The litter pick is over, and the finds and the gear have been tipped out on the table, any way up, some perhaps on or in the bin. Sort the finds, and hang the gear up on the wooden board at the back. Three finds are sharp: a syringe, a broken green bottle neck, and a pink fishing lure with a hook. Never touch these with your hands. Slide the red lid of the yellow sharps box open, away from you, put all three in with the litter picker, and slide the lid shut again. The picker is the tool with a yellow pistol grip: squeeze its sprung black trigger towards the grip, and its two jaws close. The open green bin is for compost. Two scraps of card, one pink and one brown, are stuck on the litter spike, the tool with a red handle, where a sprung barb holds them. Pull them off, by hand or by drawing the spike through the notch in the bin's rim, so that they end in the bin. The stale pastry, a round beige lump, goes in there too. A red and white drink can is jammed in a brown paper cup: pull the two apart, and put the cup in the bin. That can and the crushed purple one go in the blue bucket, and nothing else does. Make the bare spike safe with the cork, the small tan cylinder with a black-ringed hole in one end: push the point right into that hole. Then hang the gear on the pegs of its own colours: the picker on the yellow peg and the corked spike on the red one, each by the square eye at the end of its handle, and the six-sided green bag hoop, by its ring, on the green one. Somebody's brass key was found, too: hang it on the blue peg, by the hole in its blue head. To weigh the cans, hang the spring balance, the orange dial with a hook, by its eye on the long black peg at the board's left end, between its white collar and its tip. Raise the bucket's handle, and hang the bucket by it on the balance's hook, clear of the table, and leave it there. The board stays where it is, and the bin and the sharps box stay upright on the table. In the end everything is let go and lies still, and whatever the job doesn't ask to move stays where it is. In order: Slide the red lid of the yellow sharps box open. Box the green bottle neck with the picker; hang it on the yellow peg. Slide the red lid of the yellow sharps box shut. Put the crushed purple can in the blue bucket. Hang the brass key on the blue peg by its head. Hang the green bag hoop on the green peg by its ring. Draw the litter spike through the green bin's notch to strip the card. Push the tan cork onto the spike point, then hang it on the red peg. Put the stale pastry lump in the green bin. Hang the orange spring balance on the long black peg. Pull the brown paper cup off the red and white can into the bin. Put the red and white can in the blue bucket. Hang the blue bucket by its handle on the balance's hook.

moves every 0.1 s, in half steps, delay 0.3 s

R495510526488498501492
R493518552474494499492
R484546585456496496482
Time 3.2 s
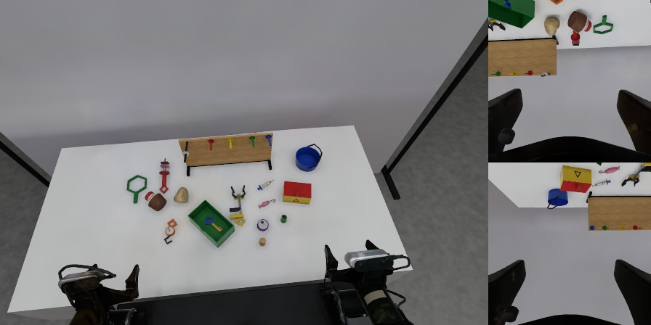C556 R563679308489543590401498489100 L415686297502551586400499503099

R480568605445500491485
R479584616445508483479
R476592620450512479485
R476590626462516478478
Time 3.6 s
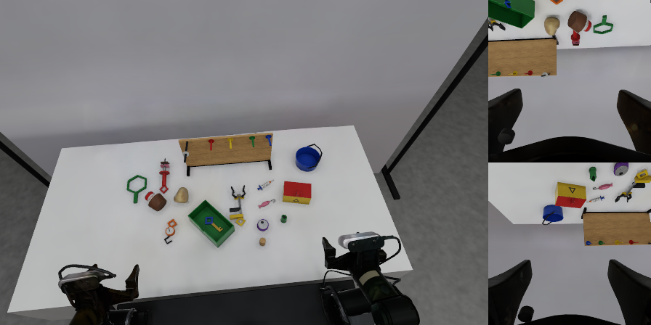C556 R560684316486559580401496486082 L415686297502551586400499503099

R475588632470518479485
R473588636481518486480
R470592640487518491486
R470594640496516500489
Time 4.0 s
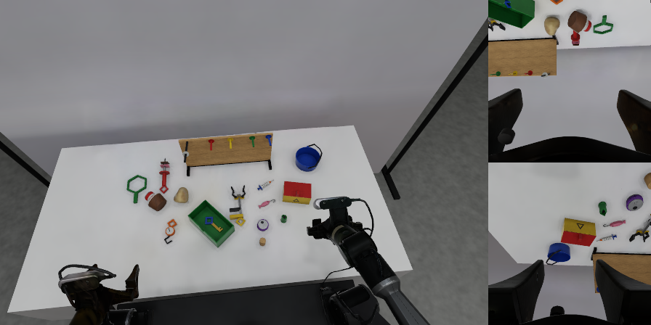C556 R557700335500582557400505493054 L415686297502551586400499503099

R468594642501516506495
R471592636505516513500
R473592632506514517500
R480572603507512515500
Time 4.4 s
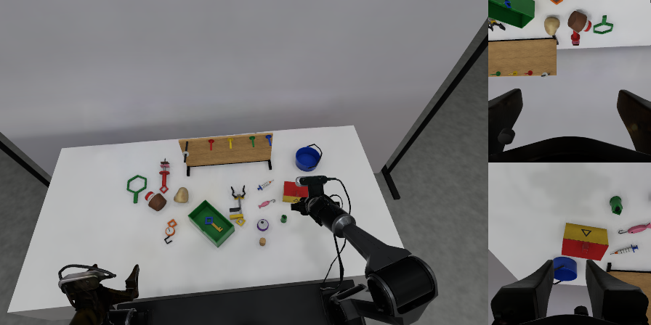C556 R552717356510587548401510502034 L415686297502551586400499503099

R487554575505508513500
R494528542503504506500
R500512522
R503504510
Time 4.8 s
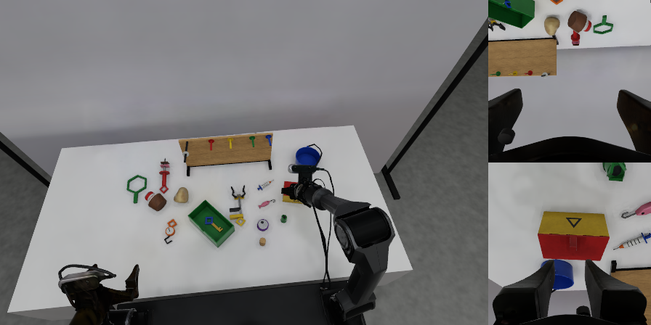C556 R547733376507587549401501511033 L415686297502551586400499503099

R503502508
R503502508
R503502506
R504502504
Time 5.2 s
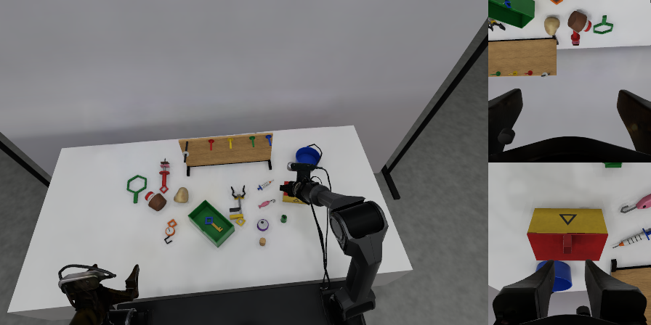C556 R546734378506587549401500512033 L415686297502551586400499503099

hold
hold
hold
hold
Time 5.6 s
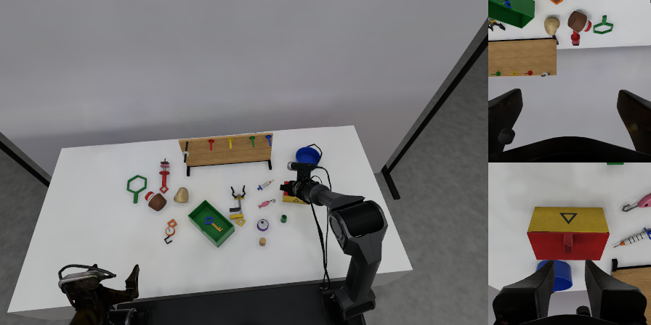C556 R547734379506587550401500512033 L415686297502551586400499503099

R502510504
R503520506
R503534510
R505542513500502500500
R503536510
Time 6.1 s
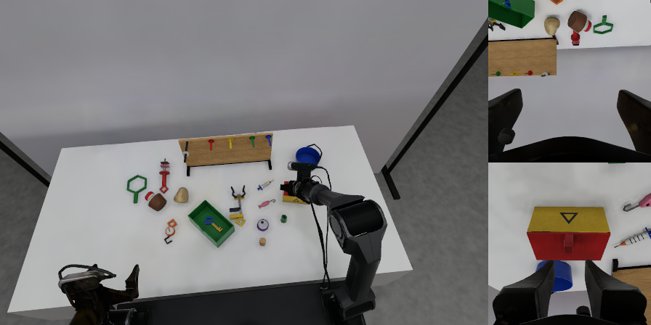C556 R547736379506587550401500512033 L415686297502551586400499503099

R503528508
R502514504
R502504502
R500500502
